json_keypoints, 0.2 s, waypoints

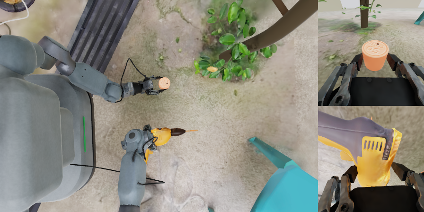R 345 -48 75, 22 -1 -98, -20 98 -6, 86. L 428 234 37, 92 15 -37, 16 -99 0, 61. Camera 371 22 1318, 1 7 -100, 100 -8 1
{"right": {"points": [319.0, -46.2, 192.1, 355.8, -99.6, 78.1, 334.7, 3.7, 71.9]}, "left": {"points": [318.2, 216.8, 81.3, 434.6, 194.3, 36.8, 421.8, 274.4, 36.7]}}

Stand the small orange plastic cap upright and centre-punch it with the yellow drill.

{"right": {"points": [313.8, -40.1, 169.0, 349.2, -78.4, 55.9, 332.7, -14.4, 48.6]}, "left": {"points": [318.5, 216.8, 82.3, 431.3, 214.8, 36.7, 425.0, 254.0, 36.8]}}
